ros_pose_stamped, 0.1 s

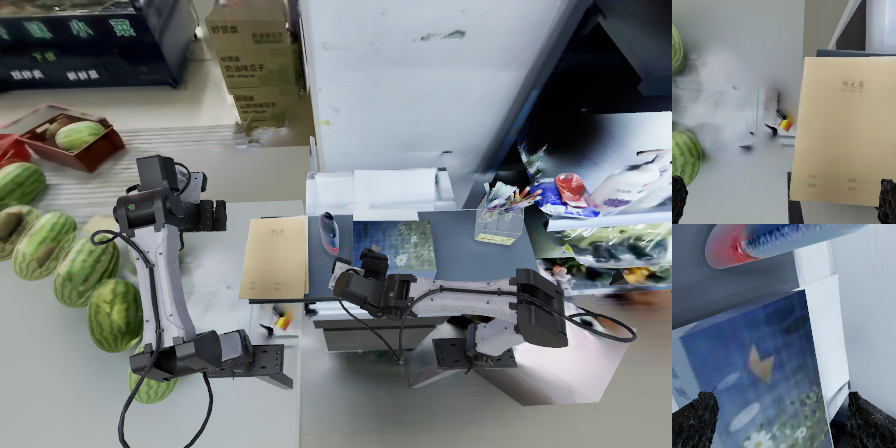R 216 -26 104, 81 8 -59, 59 -24 77, 65. L 271 356 261, 46 1 -89, 2 -100 -1, 94. Camera -136 43 920, 50 1 -87, -3 -100 -2
right_pose: {position: {x: 0.2162, y: -0.0257, z: 0.1040}, orientation: {x: 0.691, y: 0.562, z: 0.378, w: 0.252}}
right_gripper: {position: 0.0649}
left_pose: {position: {x: 0.2712, y: 0.3558, z: 0.2614}, orientation: {x: -0.971, y: -0.006, z: -0.238, w: 0.006}}
left_gripper: {position: 0.0939}

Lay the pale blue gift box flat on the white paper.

right_pose: {position: {x: 0.2136, y: -0.0240, z: 0.1068}, orientation: {x: 0.697, y: 0.560, z: 0.378, w: 0.240}}
right_gripper: {position: 0.0637}
left_pose: {position: {x: 0.2711, y: 0.3557, z: 0.2615}, orientation: {x: -0.971, y: -0.006, z: -0.238, w: 0.006}}
left_gripper: {position: 0.0940}
